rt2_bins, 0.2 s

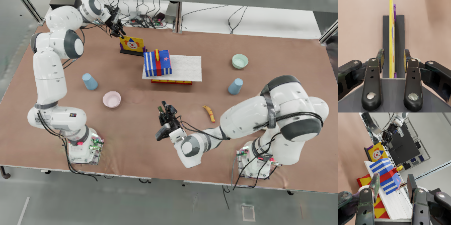R 146 52 279, 86 51 -1, 26 -43 86, 40. L 731 391 162, -3 -51 -86, -99 11 -3, 30. Camera -292 -4 1190, 40 2 -92, 8 -100 2

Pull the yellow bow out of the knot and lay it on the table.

0 128 128 128 128 128 128 134 113 109 155 138 116 107 166
